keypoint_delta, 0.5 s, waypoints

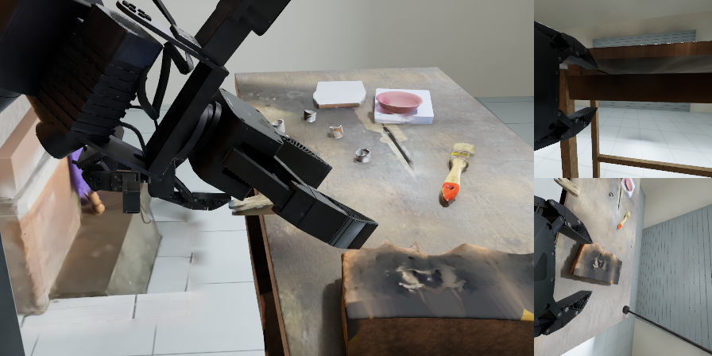R 78 278 510, 78 58 21, 25 1 -97, 103. L -58 529 1117, 99 9 10, -9 100 -1, 90. Camera 425, 0 43 90, 100 0 0

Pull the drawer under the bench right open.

L531501504504452501495548501
